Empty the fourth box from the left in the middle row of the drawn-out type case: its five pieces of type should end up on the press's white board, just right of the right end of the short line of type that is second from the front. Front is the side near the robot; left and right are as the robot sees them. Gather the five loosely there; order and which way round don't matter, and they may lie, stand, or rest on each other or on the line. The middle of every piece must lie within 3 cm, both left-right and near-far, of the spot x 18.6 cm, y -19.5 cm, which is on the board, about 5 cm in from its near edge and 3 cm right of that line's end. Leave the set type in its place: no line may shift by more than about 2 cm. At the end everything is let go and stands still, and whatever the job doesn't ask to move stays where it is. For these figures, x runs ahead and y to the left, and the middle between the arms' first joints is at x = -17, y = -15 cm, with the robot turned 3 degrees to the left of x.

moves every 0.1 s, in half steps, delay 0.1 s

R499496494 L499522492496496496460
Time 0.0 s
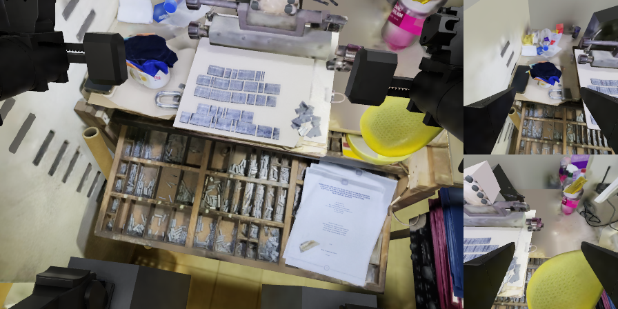C566 R562584319510561579599501486087 L446587332507561579600500492087

R499492490 L498546482490492495460
R496482480 L495588468481484490460
R495474470 L496614456475478484472
R493470462 L496632450470474482493
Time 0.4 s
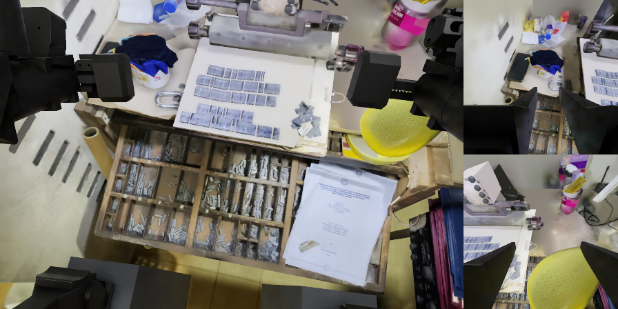C566 R561583316510561579599501486086 L446599327504568573600494500026

R492468458 L494634448470474482500
R492466456 L494636450470474482500
R492464456 L498636452468472481500
R495468460 L502636456466470479500
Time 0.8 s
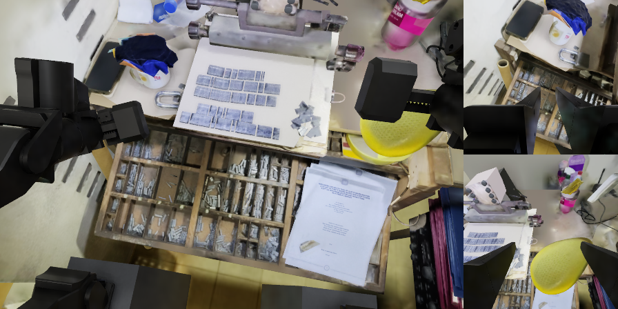C566 R560576308510561579599501486086 L444626316501582557597485521020

R495470464 L505640459464468479500
R496480476 L512642471470464478500
R496484482 L516642481476460482500
R497492492 L528638500480452482500
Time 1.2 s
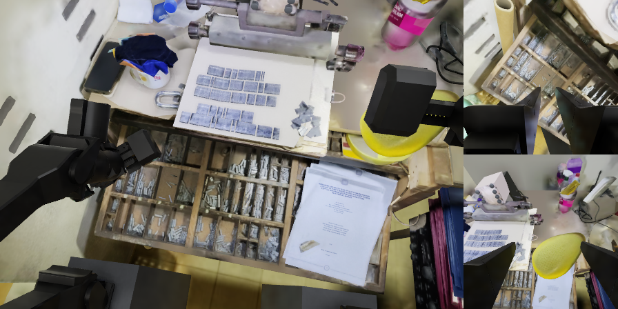C566 R559571302510561579599501486086 L446654308501593537586480547020

R500494496 L538634517480446482500
L541630529481446484500
L537626531483448483500
L524610526491470491500
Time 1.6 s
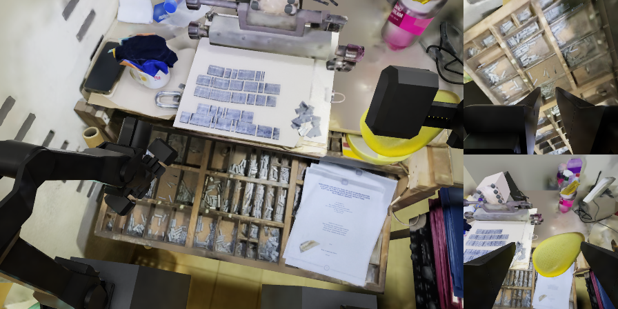C566 R559571301510561579599501486086 L453681310500597524560481577020

L514596519498490496500
L507568513
L503546512
L501522506
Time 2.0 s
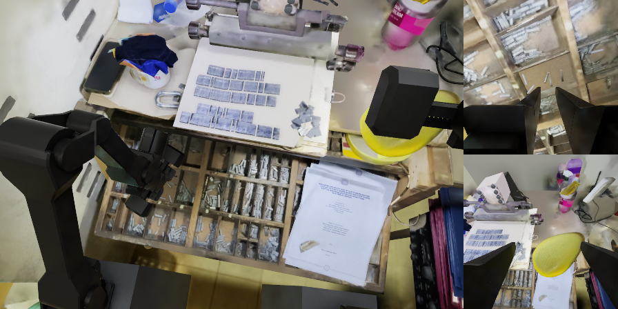C566 R559571301510561579599501486086 L455698313500598522552482583020

L500506504
hold
hold
L503506506500504500500
L505512510500506498500
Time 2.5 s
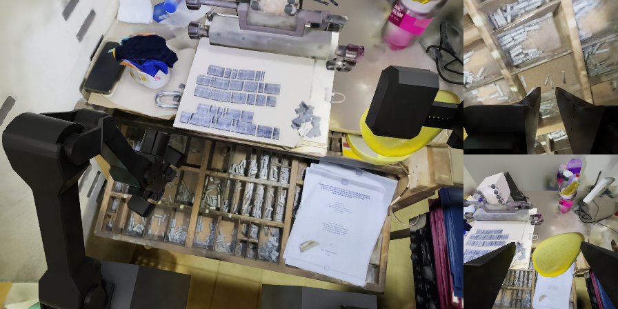C566 R559571301510560579599501486086 L455700314500598521553482583020

L507514511500506498500
L505516510
L503518508
L502512504
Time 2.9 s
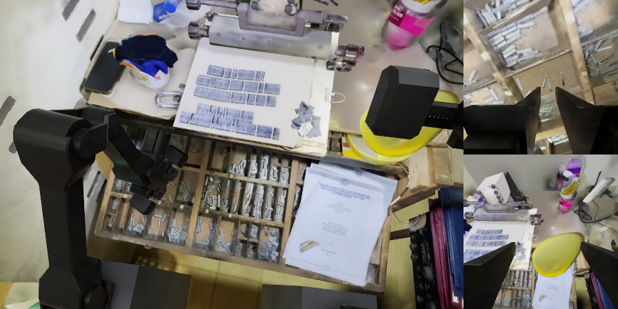C566 R559571301510560579599501486086 L456703315502598521555481582020

L502510504
L501514506
L500512504
L500510504
